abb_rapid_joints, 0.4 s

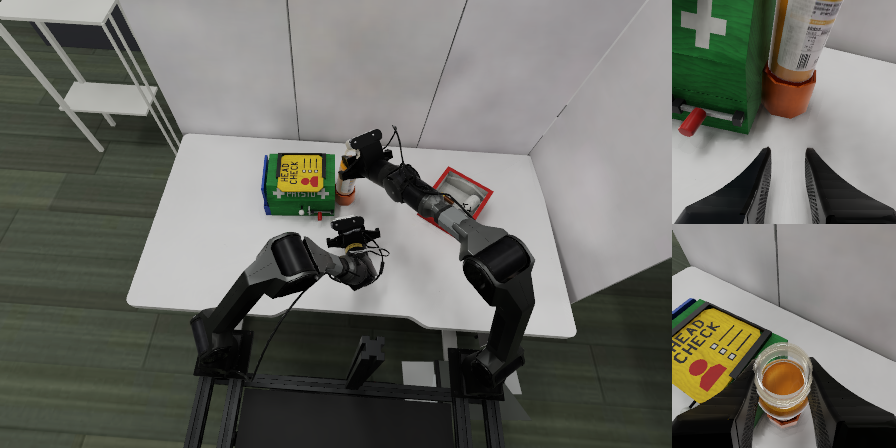R joints 36 114 -88 -5 12 6, 466 34 220, 69 51 -52, 58 -81 -2, 33. L joints -61 129 -66 -88 -58 26, 364 22 48, 87 14 -47, 24 -96 16, 24. Camera -136 40 961, 48 2 -88, 8 -100 2
T_ROB_R: MoveAbsJ [36.1,114.2,-88.0,-4.7,11.8,6.4], vmax, fine, tool0;
T_ROB_R: g_MoveTo 33.3;
T_ROB_L: MoveAbsJ [-61.2,128.6,-65.7,-87.9,-58.0,26.1], vmax, fine, tool0;
T_ROB_L: g_MoveTo 24.1;

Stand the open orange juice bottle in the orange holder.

T_ROB_R: MoveAbsJ [36.2,113.9,-86.7,-5.6,10.9,6.4], vmax, fine, tool0;
T_ROB_R: g_MoveTo 0.0;
T_ROB_L: g_MoveTo 23.6;
